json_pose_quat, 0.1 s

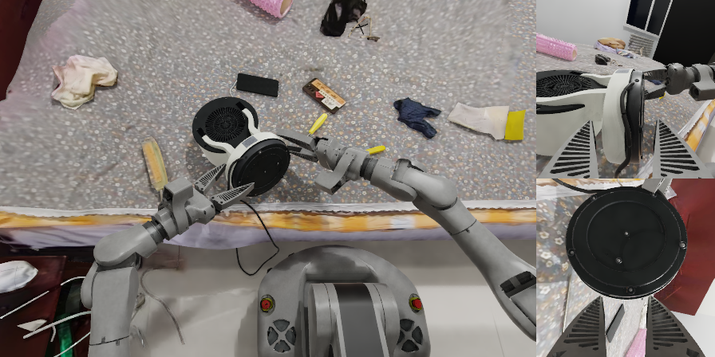R 610 175 116, 51 79 -34, 12 33 94, 73. L 495 317 128, 65 -65 -38, -62 -75 23, 99. Camera 231 214 822, 35 2 -94, -1 -100 -2
{"right": {"position": [0.610, 0.175, 0.116], "rotation": [0.183, 0.201, 0.795, 0.543], "gripper": 0.073}, "left": {"position": [0.495, 0.317, 0.128], "rotation": [0.275, 0.802, -0.220, 0.483], "gripper": 0.099}}

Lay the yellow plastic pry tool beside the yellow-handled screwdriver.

{"right": {"position": [0.611, 0.173, 0.117], "rotation": [0.184, 0.204, 0.793, 0.543], "gripper": 0.075}, "left": {"gripper": 0.100}}
